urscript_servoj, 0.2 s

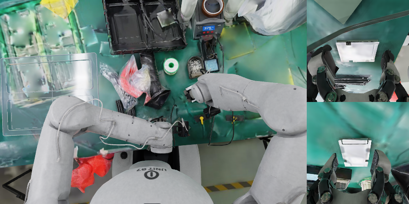R joints 22 -75 -69 -96 -129 -17 -19, 355 -188 16, 0 0 -100, -43 90 0, 71. L joints 15 -87 27 -100 24 16 -67, 181 -24 15, 0 0 -100, -100 -1 0, 90. Camera 287 -13 977, 3 2 -100, -1 -100 -2
servoj([0.3786, -1.3101, -1.2123, -1.6792, -2.2529, -0.2903, -0.3385]) # right
rq_move(105) # right
servoj([0.2629, -1.5141, 0.4735, -1.7397, 0.4205, 0.2858, -1.1609]) # left
rq_move(64) # left

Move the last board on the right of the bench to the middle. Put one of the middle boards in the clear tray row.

servoj([0.3699, -1.3114, -1.2128, -1.6731, -2.2547, -0.2896, -0.3342]) # right
rq_move(113) # right
servoj([0.2649, -1.5183, 0.4790, -1.7303, 0.4209, 0.2852, -1.1550]) # left
rq_move(71) # left
